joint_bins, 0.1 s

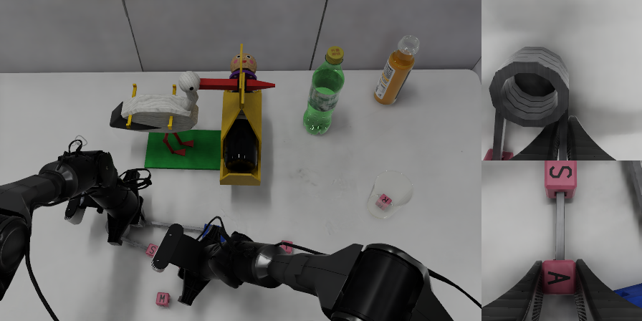R joints 60 122 -65 12 12 -22, 222 89 16, 18 44 -88, 93 -36 1, 21. L joints -14 112 -59 -15 40 -84, 311 193 17, -3 -17 -98, 99 -13 -1, 6. Camera -1 -13 879, 46 0 -89, 0 -100 0

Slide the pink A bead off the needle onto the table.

126 121 134 137 132 113 25 128 128 128 128 128 128 0
